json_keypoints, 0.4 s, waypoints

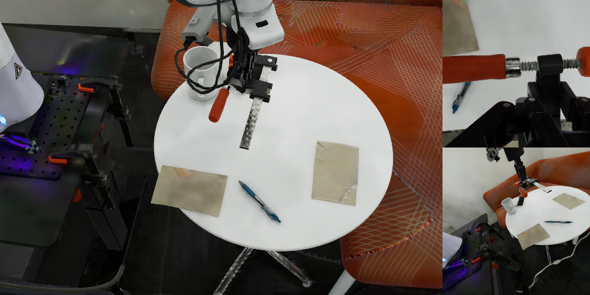R 526 46 224, 0 0 -100, 26 97 0, 26. Camera 557 -610 931, -7 56 -82, 99 12 0
{"arm": {"points": [525.7, 46.2, 344.3, 520.2, 23.8, 224.3, 532.3, 68.1, 224.3]}}

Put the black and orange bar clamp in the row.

{"arm": {"points": [594.1, 79.2, 326.9, 587.6, 71.2, 207.0, 600.0, 86.9, 206.9]}}
